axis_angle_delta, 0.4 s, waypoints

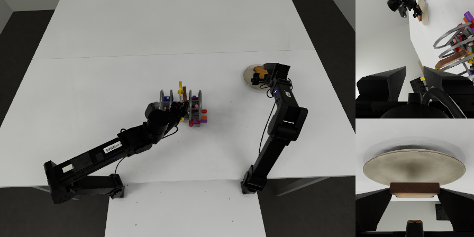R 536 -453 53, 76 -7 -65, 9 100 0, 74. L 239 -16 268, 76 -60 -26, -1 39 -92, 32. Camera -170 9 908, 49 0 -87, -3 -100 -2

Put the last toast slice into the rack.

right position: 0.1 0.0 0.5; rotation: -0.33 -0.94 -0.03 0.9; gripper: 3.3
left position: 0.0 0.0 0.0; gripper: 3.3
